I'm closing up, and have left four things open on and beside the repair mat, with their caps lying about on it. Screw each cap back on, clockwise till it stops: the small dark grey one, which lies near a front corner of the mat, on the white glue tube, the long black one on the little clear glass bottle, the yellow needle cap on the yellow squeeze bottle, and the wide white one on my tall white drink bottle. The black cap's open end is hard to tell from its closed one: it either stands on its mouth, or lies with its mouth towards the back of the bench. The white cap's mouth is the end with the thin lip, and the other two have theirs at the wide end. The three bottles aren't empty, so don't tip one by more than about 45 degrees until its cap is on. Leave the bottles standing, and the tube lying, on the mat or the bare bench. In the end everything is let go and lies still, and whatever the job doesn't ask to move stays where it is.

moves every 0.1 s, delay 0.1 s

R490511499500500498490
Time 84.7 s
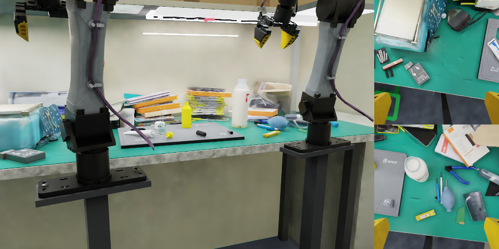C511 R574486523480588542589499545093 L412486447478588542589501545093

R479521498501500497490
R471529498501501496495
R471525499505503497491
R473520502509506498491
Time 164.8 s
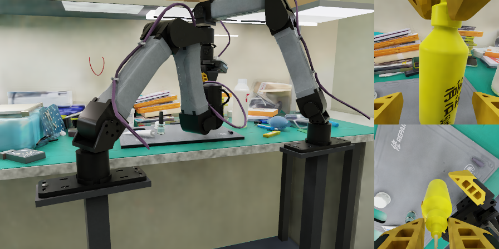C511 R514521507498600502575503433019 L513540507490498599599500510067

R493505506 L495495469499499500495
R485510513 L487481471501497499495
R476517522 L481477474501495498494
R471527528 L484475478502495497500
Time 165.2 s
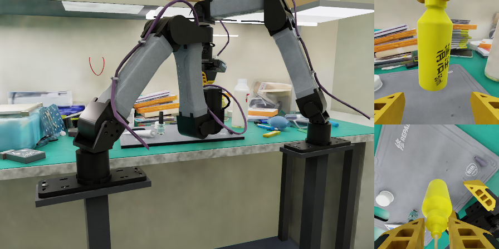C511 R511520508497600503575504434019 L513542499493500600600502507063

R476529524499500497490 L489482484501496498500
R482528523499500497490 L490491487500496499500
R487523520 L492496490499496500500
R488520521 L493496491499496500500
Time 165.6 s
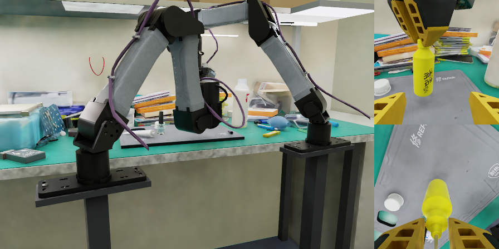C511 R503527514498600502576503435019 L512537496492498600600500508061

R490520518 L493496491500496500500
R493520515 L493496491500496500500
R497517511499501497490 L495496493500497499500
R498516510499501497490 L496496497
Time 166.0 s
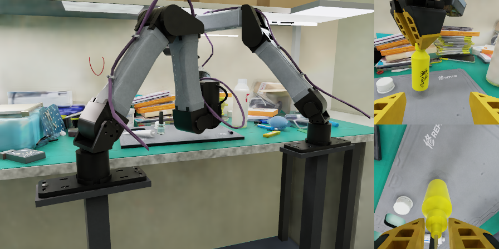C511 R499530518497600503576504435019 L511537495491499600600501509061

R498516511499501498490 L498497499
R497517512499501498490
R497519512499502497490 L499503500
R496519512499502498490 L500503500
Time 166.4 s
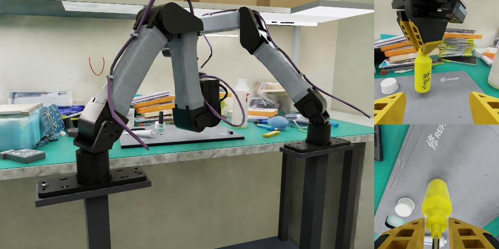C511 R498531519497600503576504435019 L510535494489498599599500511061

R498518510499501497490 L500502500
R500516508499501497490
R500513508
R501512507
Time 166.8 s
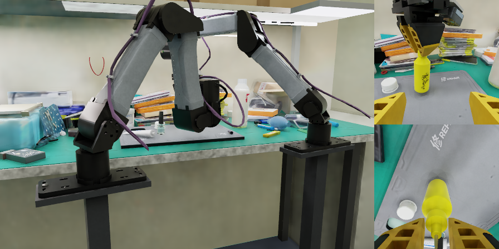C511 R497533520497600503576504435019 L510536494489498599599500511061

R501512507
R502513507499502497490
R502512506499501498490
R502508504
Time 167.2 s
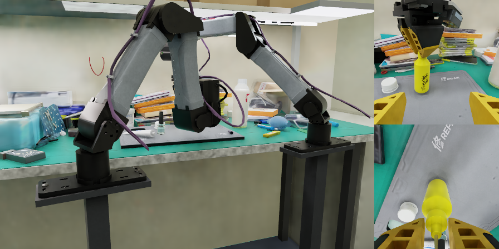C511 R497535521498600502575503434019 L510536494489498599599500511061

R502503502
R501504502
R501504501
R501503501
R501503501
R501503501
R501503501
R501503501
R501503501
R501503501
R501502501500501499540
R501501501500501499540
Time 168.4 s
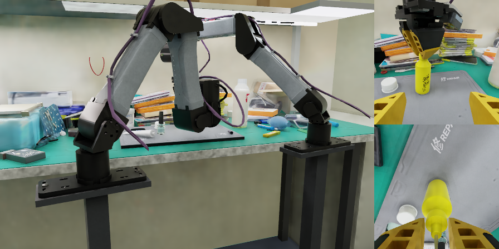C511 R497535522498600502575502434026 L510536494489498599599500511061

R501501501500500499528
hold
R498497498
R497497497
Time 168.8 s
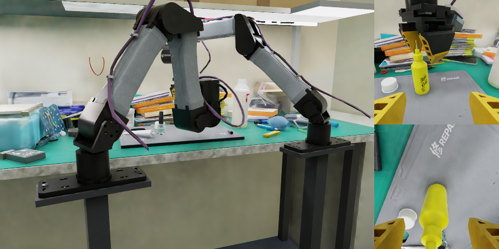C511 R498536523499600501575502434060 L510536494489498599599500511061

R497485498505500507500
R496474498509500513500
R495459500514500519500
R486435506520500528500
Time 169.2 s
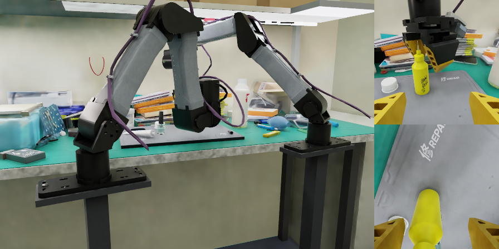C511 R501540521502600500575499434060 L510536494489498599599500511061

R476437505522493524500
R472453500521486514500
R470477495519481504500
R471493489517478497500
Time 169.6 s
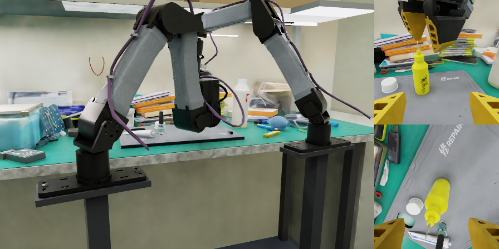C511 R499529521487598515578520440060 L510536494489498599599500511061

R473498490517478495500
R475504493516478494500
R474508496516478493500
R473509496517478493500
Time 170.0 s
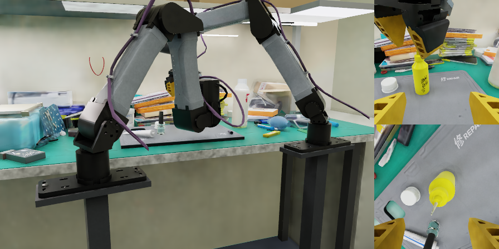C511 R493531516491596525590519462060 L510536494489498599599500511061

R471509497517478493500
R469508497517478493500
R466510500517478493500
R464510504517479494500
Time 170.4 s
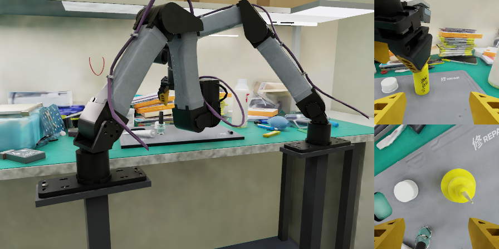C511 R488538513496594534598510485060 L510536494489498599599500511061

R468501506514484498500
R470497510512488501500
R472493512510491503500
R472493513509492503500
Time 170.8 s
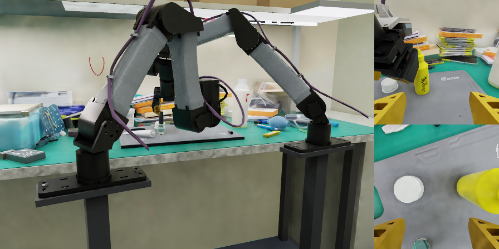C511 R483545513499591542600501501060 L510536494489498599599500511061

R474496511508493503500
R477496508507495503500
R479494507506496504500
R479493506506496504500
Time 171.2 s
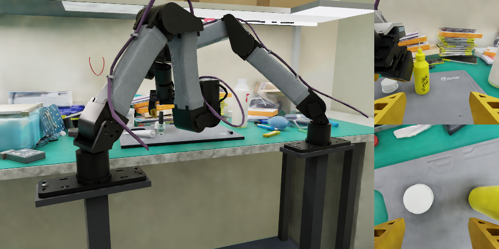C511 R479547516499589545600498507060 L510536494489498599599500511061

R480493506506496504500
R479493506506496504500
R480493505506496505500
R482491503505497505500
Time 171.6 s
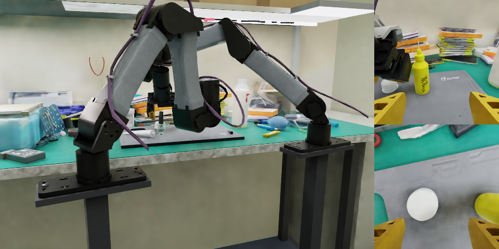C511 R478549518499588547599496510060 L510536494489498599599500511061

R484488502505498506500
R485488501504499506500
R485489501504499506500
R485489501504499506500
